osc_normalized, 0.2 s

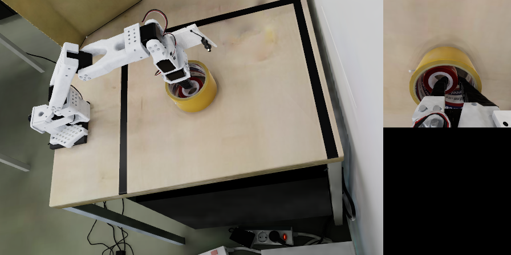R 273 16 32, 4 0 -100, -9 100 0, 14. Camera 481 -377 631, -30 43 -85, 94 -4 -35

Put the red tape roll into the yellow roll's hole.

[0.002, -0.008, -0.030, -0.001, 0.007, -0.006, 1.00]
